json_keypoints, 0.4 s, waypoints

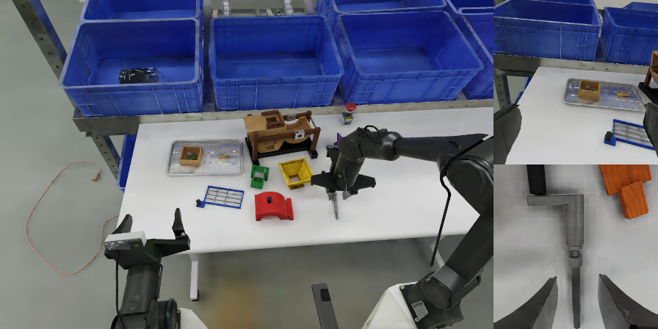R 285 -176 31, 2 -5 -100, -18 -98 4, 32. L 187 291 174, 99 -3 -11, -2 -100 7, 100. Camera -137 126 733, 62 -7 -78, -11 -99 0
{"right": {"points": [282.3, -169.8, 150.5, 289.9, -150.3, 29.5, 280.2, -201.4, 31.9]}, "left": {"points": [68.1, 293.7, 186.9, 186.2, 230.9, 178.0, 188.3, 350.4, 169.4]}}

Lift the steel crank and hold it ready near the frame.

{"right": {"points": [281.3, -170.4, 134.1, 289.0, -151.6, 13.1, 280.0, -201.7, 15.5]}}
